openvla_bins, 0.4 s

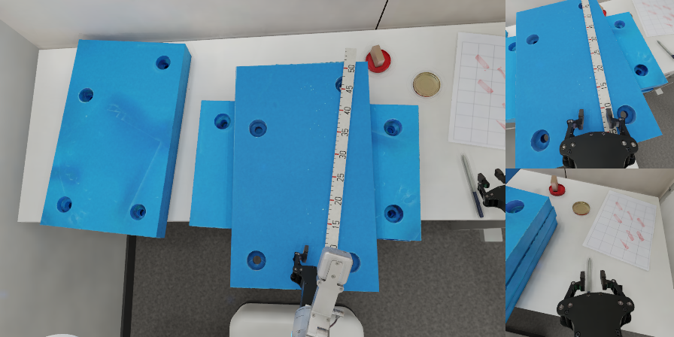R 513 21 765, -5 -61 79, 95 -27 -14, 29. L 127 172 692, 22 -51 83, 97 22 -11, 43. Camera 894, -11 -19 -98

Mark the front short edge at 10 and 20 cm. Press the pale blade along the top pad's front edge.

130 131 146 127 120 137 101 140 129 126 127 132 116 151
